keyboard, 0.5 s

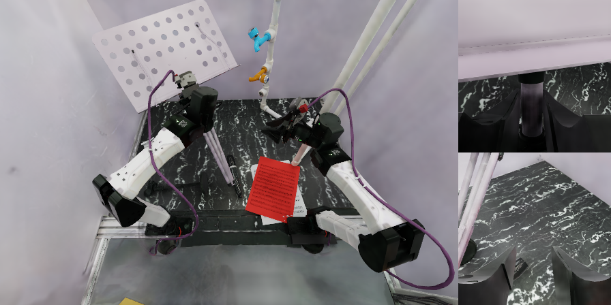R 128 525 419, -85 1 53, 53 2 85, 36. L -141 497 508, -35 24 91, 91 -14 39, 19. Camera 853, -2 86 51, 100 2 0

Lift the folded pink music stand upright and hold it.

R> a4 f1 w2 L> a3 r34 w10 i7 e2 x19
